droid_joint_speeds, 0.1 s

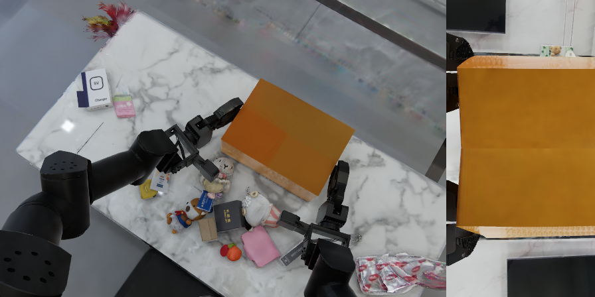R joints -40 -15 95 -51 8 25 -44, 565 -60 100, 94 30 -15, 15 1 99, 2. L joints -27 31 -59 -43 -37 -7 38, 562 259 96, 94 -30 -15, -16 1 -99, 2. Camera 185 57 1122, 24 16 -96, 55 -83 0

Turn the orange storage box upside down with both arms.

[0.00, 0.00, 0.00, -0.01, 0.00, 0.01, 0.00, 0.98, 0.01, 0.02, 0.01, -0.04, 0.00, 0.02, -0.01, 0.98]
